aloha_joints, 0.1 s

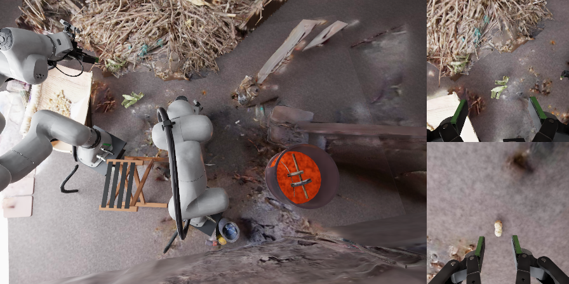R joints 39 42 1 -125 -2 167 62, 405 -23 59, 0 1 -100, -33 -94 -1, 45. L joints 4 -63 6 -161 2 127 10, 353 412 561, 50 0 -87, -1 -100 -1, 91. Camera 91 -384 1424, 19 10 -98, 47 -88 0
[0.073, -1.096, 0.099, -2.803, 0.031, 2.225, 0.179, 1.00, 0.673, 0.737, 0.017, -2.177, -0.027, 2.919, 1.081, 0.50]

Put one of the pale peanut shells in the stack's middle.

[0.073, -1.096, 0.099, -2.803, 0.031, 2.225, 0.179, 1.00, 0.689, 0.757, 0.006, -2.162, -0.024, 2.924, 1.092, 0.49]
